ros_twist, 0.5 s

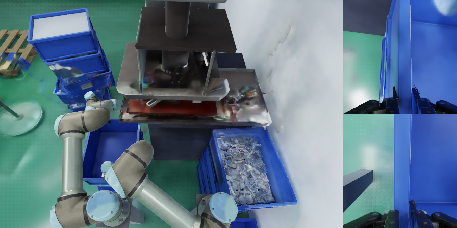R 231 325 -461, 3 -6 -100, 100 4 2, 14. L 710 502 -442, -17 -28 -95, -98 -3 18, 19. Camera -85 -12 935, 54 -2 -84, 1 -100 3

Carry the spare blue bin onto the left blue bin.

right_twist: {linear: {x: 0.000, y: 0.008, z: 0.000}, angular: {x: 0.01, y: -0.01, z: -0.03}}
right_gripper: {position: 0.000}
left_twist: {linear: {x: 0.004, y: -0.003, z: 0.001}, angular: {x: 0.00, y: -0.01, z: -0.02}}
left_gripper: {position: 0.000}
